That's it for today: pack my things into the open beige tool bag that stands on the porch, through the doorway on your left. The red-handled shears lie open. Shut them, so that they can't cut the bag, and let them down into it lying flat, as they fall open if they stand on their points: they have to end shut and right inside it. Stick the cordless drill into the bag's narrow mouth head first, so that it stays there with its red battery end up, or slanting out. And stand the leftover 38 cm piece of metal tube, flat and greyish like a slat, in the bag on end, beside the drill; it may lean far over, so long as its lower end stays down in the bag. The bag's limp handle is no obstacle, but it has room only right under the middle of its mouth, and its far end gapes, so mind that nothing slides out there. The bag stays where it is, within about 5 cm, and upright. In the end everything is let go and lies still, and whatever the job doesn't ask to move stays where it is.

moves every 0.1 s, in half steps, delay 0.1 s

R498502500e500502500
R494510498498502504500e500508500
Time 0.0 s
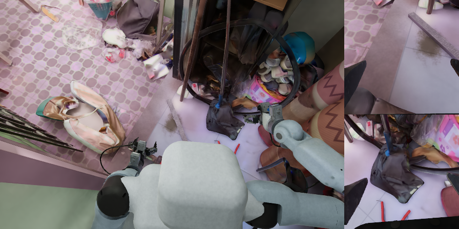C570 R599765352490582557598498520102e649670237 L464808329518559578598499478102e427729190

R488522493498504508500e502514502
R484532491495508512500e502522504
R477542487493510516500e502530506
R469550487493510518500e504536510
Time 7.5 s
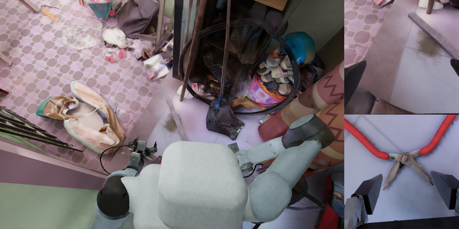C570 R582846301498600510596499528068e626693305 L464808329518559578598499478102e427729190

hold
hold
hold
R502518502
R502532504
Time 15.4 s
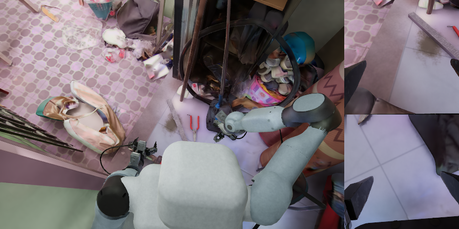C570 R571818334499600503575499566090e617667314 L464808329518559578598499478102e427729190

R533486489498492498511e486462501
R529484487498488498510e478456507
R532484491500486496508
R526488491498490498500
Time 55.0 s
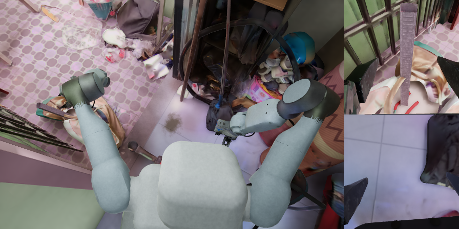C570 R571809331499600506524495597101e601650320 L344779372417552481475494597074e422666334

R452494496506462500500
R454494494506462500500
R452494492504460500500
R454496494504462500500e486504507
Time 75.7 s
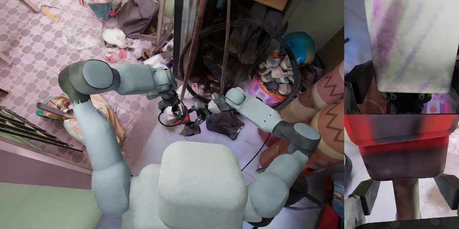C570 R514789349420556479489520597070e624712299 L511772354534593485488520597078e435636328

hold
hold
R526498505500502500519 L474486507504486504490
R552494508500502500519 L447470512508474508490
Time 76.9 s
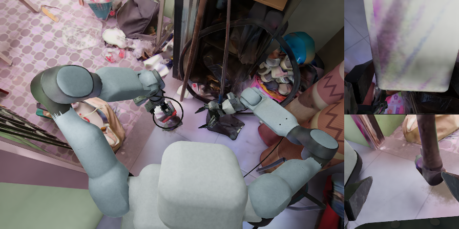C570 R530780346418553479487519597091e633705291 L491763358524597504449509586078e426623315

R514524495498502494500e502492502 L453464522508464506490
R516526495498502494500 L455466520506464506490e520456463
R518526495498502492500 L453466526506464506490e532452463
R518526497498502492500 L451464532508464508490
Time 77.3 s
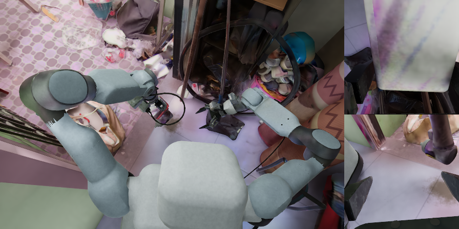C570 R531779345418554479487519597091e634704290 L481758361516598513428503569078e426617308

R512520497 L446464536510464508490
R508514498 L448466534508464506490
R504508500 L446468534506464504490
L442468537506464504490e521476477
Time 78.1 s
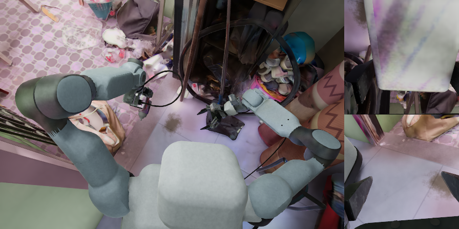C570 R532782345420556479489520597091e634704290 L458748371498598522403493521078e433608300

L450476534506478504490
L450478534506478504490
L440478535504472504490
L442478533504478504490e480506499
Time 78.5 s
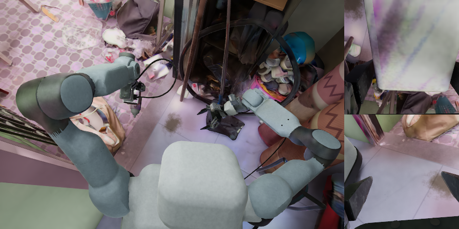C570 R533782345420556479489520597091e634704290 L448746375491597521400490502078e433607299

L436482535506478506490e474510501
L439486531504472504490
L443486527504476504490
L433486531504476506490
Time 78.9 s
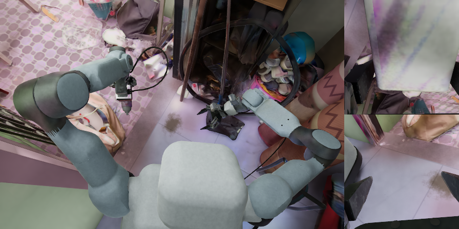C570 R533782345420556479489520597091e634704290 L436744379484597520402487484078e431609301

L429488531504474506490e478516509
L433490529504476506490e470518509
L431492527504476506490
L433494527504474506490
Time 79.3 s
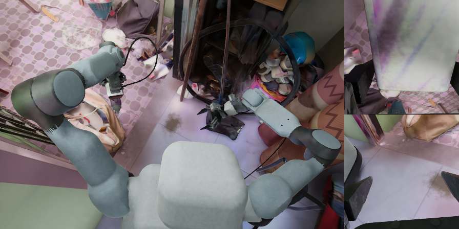C570 R532782345420556479489520597091e634704290 L423744382478596517407484467078e427612303

L427494525504476508490
L423496523504476510490e469526513
L425502523504474508490e461532514
L433504521502476506490
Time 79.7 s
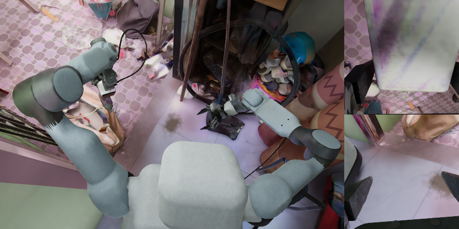C570 R532782345420556479489520597091e634704290 L410746384471595512415480451078e425616306

L435506519502476508490
L423508517504474510490e477534521
L423508515501476512490e469536517
L429514511502476510490
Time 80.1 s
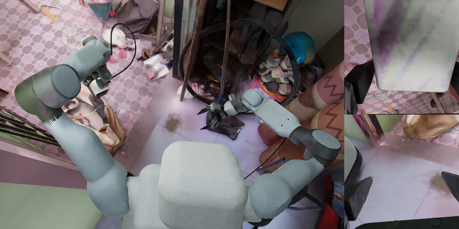C570 R532782345420556479489520597091e634704290 L397749385465593506426476437078e421622310

L441518513504478510490
L442516509502480510490
L454506506500486510490e482526509
L462506504502490508490e478524505
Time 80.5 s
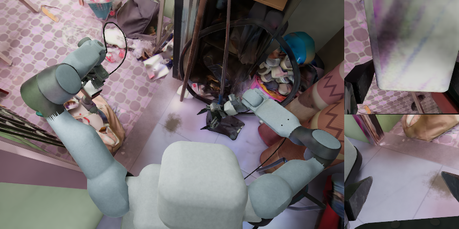C570 R532782345420556479489520597091e634704290 L387754385460591500438473427078e418629315

L470506509504490506490
L470506507502490506490
L470504505500492508490
L472502505502494508490
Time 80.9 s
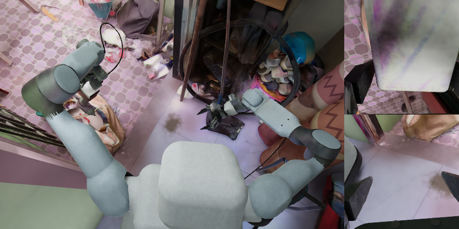C570 R532782345420556479489520597091e634704290 L383758384457590497444471422078e416633316

L478498507502494506490e488514501
L480496507502496504490e486512499
L480496507502496504490
L480494507502496506490
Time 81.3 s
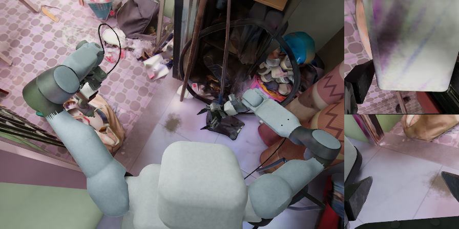C570 R532782345420556479489520597091e634704290 L380760384456590495448470420078e414636318

L480494507502496506490
L482494507
L488492507
L490488508
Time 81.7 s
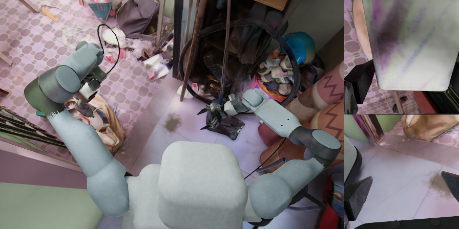C570 R532782345420556479489520597091e634704290 L379761384455589494450469419078e414637318

L490488508
L490488508
L490488508
L492488508
L492490504
L496494502
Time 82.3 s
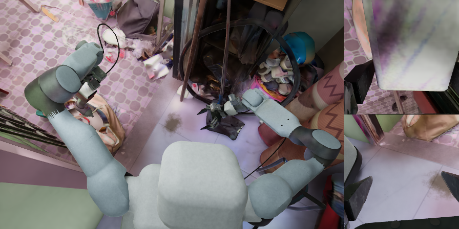C570 R532782345420556479489520597091e634704290 L378760384454589495450469419078e415637318

hold
hold
hold
L484526505
L470552509502502504490
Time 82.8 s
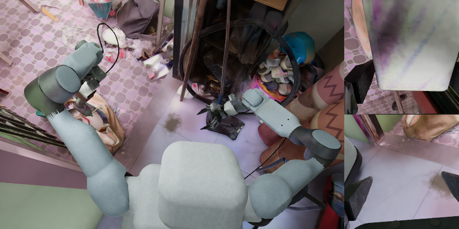C570 R532782345420556479489520597091e634704290 L377760385454588495451469419078e415637319

L472554505
L476558491
L476566489502500500490
L481562487
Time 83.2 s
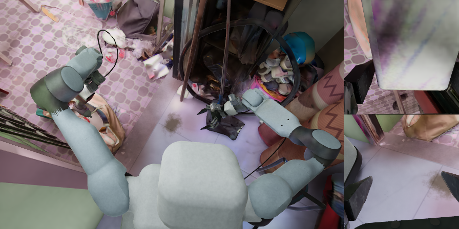C570 R532782345420556479489520597091e634704290 L372770386452588497450470419078e414643322

L483562479502502502490
L485568479
L489560477500502500490e482534501
L506558462502504500490e480522495
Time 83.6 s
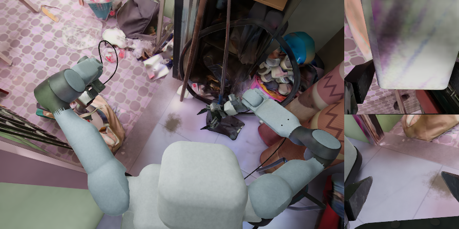C570 R532782345420556479489520597091e634704290 L368783383451587499449470419078e412650323

L522556459506506502490
L532546461
L536548454502504498490
L538550456508506498490
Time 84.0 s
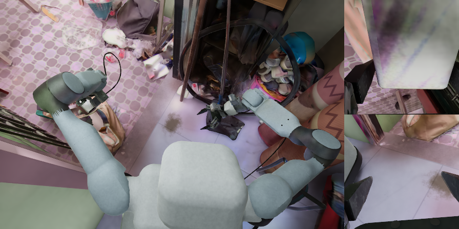C570 R532782345420556479489520597091e634704290 L370790377448585504448472420078e410652323

L538548458504506496490
L540548458502504496490
L534548459504504496490
L534550455502504494490
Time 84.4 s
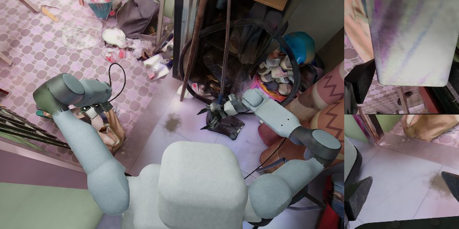C570 R532782345420556479489520597091e634704290 L375797371447584510445475420078e410653323

L524534467
L519528473
L517528473500500498490
L519530471e486518497
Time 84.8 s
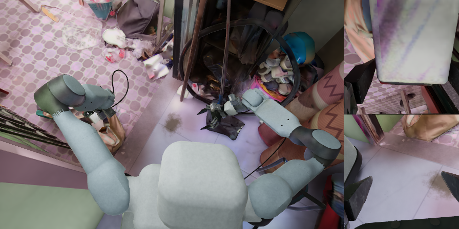C570 R532782345420556479489520597091e634704290 L378802368448584512444477421078e409655323

L517528473500502496490e486516495
L517524475
L515522477
L513522477500500498490
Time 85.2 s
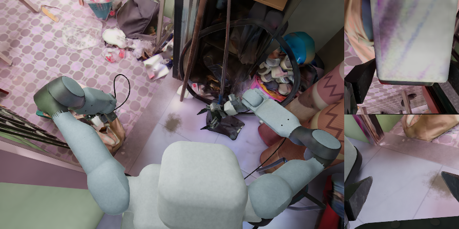C570 R532782345420556479489520597091e634704290 L379804365448584514443478421078e408657323

L515522477
L513520479
L511516482
L509512484
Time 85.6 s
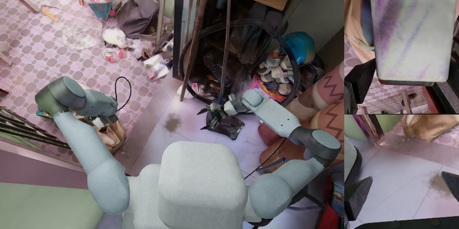C570 R532782345420556479489520597091e634704290 L380806364448584515442479421078e408659324

L509510486
L509510486
L507508488
L504506490
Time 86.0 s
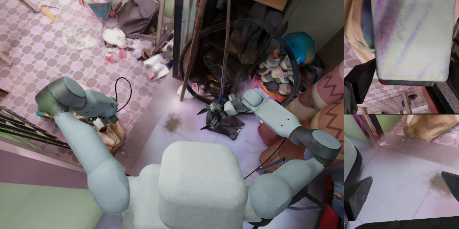C570 R532782345420556479489520597091e634704290 L381807363448584515442479421078e408659324

L502504494
L500502496
hold
hold
L500500498500500500525
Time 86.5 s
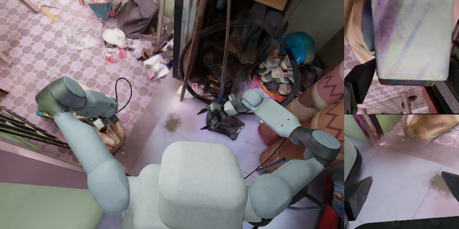C570 R532782345420556479489520597091e634704290 L382808362449585515442479421078e408659324

L500500498500500500525
L498500500500500500522
L498502500500502500508
hold
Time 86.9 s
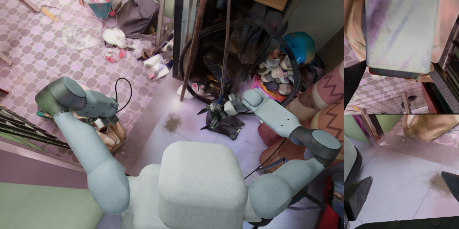C570 R532782345420556479489520597091e634704290 L382807362449585515443479421101e408659324

hold
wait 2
L522464493
L545428488
L558414511
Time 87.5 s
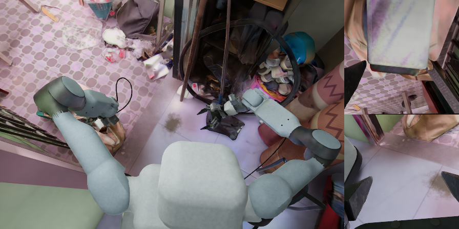C570 R532782345420556479489520597091e634704290 L384803361449585515442478421101e408656323

L558422539
L557428569
L556432581
L533456558
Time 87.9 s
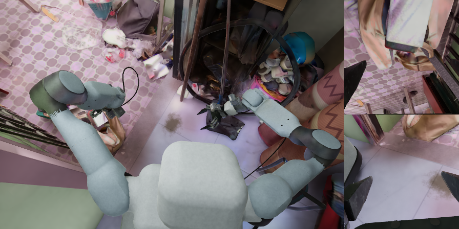C570 R532782345420556479489520597091e634704290 L394789368449585513442477421101e412645322

L513482527
hold
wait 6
L475496515498498496500
L447494526496498492500
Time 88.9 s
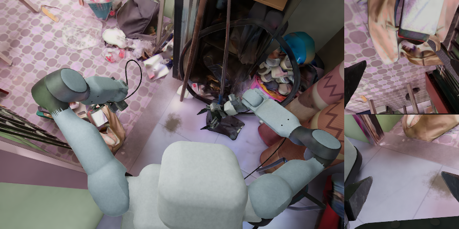C570 R532782345420556479489520597091e634704290 L397785373450585514442479422101e414643322

L424488537496496494500
L447490526
L449490530500498498500
L441494527496498494500
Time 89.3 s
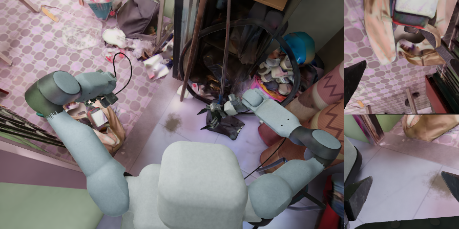C570 R532782345420556479489520597091e634704290 L386784378454588511442479421101e410644319

L424490533496496494500
L445492526
L455494522500498498500
L463498516496500496500
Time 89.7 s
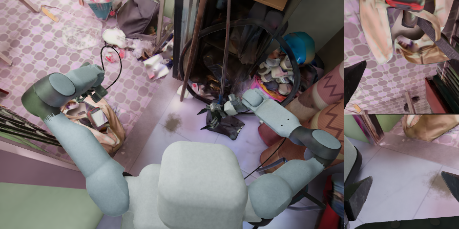C570 R532782345420556479489520597091e634704290 L376782382457590507442479421101e407646318

L461496518
L467496517500498498500
L475498511
L480498509500498498500
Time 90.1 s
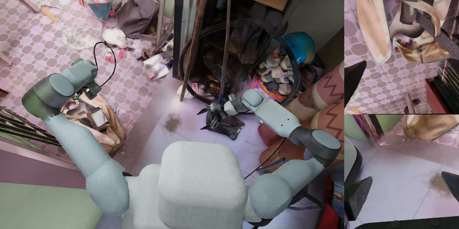C570 R532782345420556479489520597091e634704290 L370782385459591506442479421101e406648318

L484500507
L484500509498500498500
L486500507
L484498509
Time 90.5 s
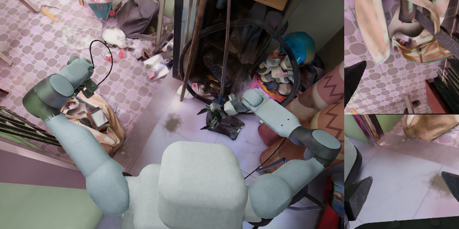C570 R532782345420556479489520597091e634704290 L367781386461592504442479422101e405650318

L490500506
L494500504
L498502502
hold
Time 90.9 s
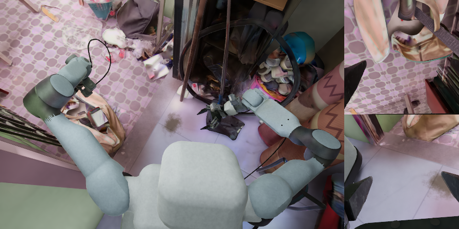C570 R532782345420556479489520597091e634704290 L365781387461592504442479421101e405650319

hold
hold
hold
hold
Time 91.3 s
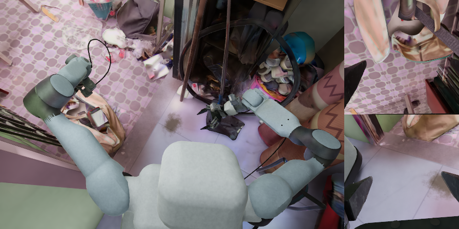C570 R532782345420556479489520597091e634704290 L365781387461592504442479421101e405651319

hold
hold
hold
hold
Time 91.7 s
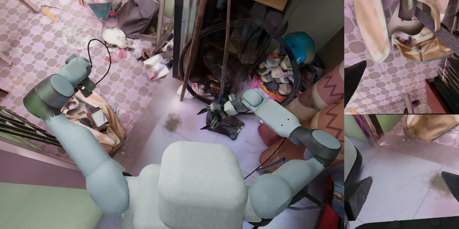C570 R532782345420556479489520597091e634704290 L365781387461592504442479421101e405651319

hold
hold
hold
hold
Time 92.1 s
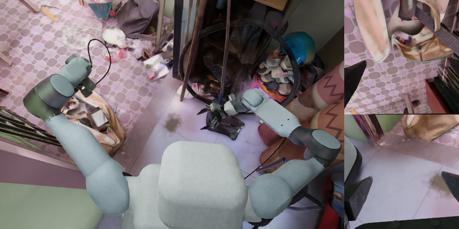C570 R532782345420556479489520597091e634704290 L365781387461592504442479421101e405651319

done
